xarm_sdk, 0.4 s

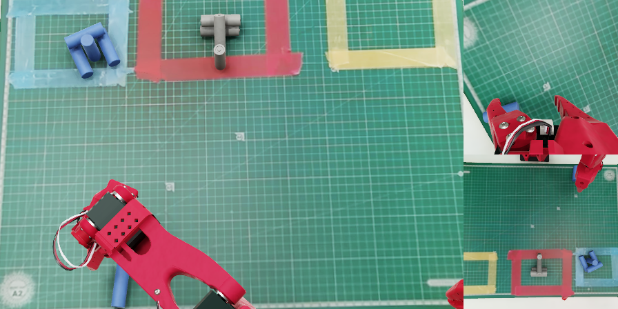R 129 146 59, 13 14 -98, 92 -39 7, 58. Camera -10 1 871, 26 1 -96, 0 -100 -1
arm.set_servo_cartesian([129.0, 146.3, 58.6, 176.0, -10.1, 67.8])
arm.set_gripper_position(435)

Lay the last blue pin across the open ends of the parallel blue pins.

arm.set_servo_cartesian([99.6, 141.3, 48.3, 178.0, -4.5, 75.3])
arm.set_gripper_position(439)
